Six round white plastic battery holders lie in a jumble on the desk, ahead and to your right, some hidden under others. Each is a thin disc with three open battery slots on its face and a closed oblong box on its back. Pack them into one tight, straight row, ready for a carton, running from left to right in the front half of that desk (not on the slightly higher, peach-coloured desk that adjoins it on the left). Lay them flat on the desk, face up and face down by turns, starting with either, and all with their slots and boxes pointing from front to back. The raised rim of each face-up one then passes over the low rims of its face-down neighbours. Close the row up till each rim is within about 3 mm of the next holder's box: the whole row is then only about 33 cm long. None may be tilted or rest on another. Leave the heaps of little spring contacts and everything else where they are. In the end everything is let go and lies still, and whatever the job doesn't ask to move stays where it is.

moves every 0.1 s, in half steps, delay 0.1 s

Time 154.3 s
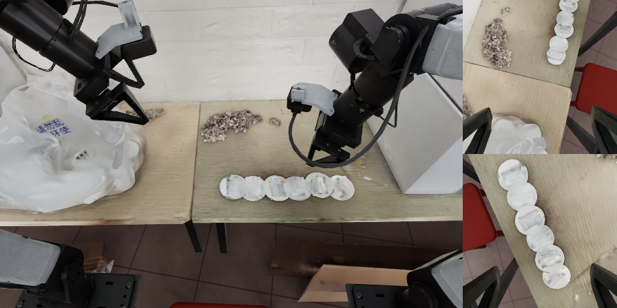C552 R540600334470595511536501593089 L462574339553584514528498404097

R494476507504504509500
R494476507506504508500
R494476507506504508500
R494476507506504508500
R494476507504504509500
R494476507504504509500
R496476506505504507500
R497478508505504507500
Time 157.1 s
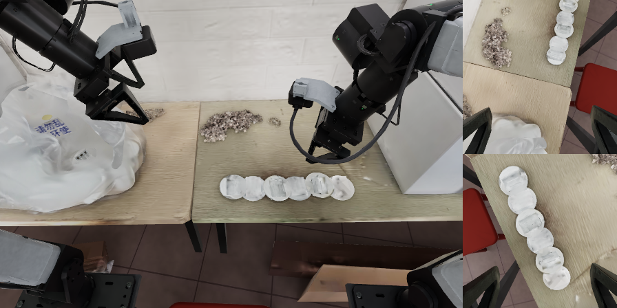C552 R539599334467594512537501593089 L462574339553584514528498404097

done
